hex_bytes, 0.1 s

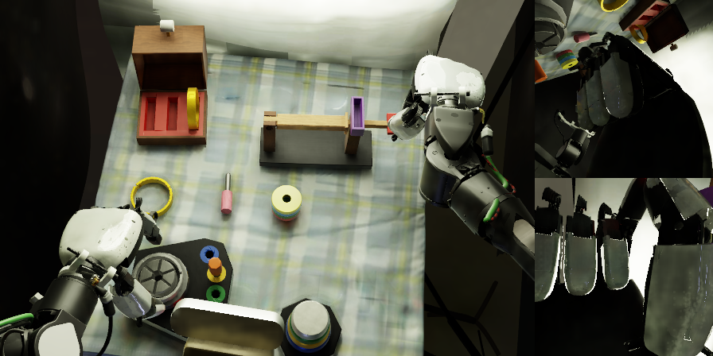R 195 906 532, -63 67 39, -52 0 -85, 0, tips 43 83 63, 45 58 67, 27 75 4, 41 71 -10, 53 70 -27. L -156 931 307, 56 83 4, -5 -1 100, 77, tips 14 -123 84, 15 -21 86, 19 -74 17, 37 -73 8, 51 -74 -6. Camera 1016, 0 90 43, 100 0 0

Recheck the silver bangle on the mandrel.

800800800800800800FFF800800800800800800800800800800800800800800800816801824800800800221800800800800800800800800800800800800800800800
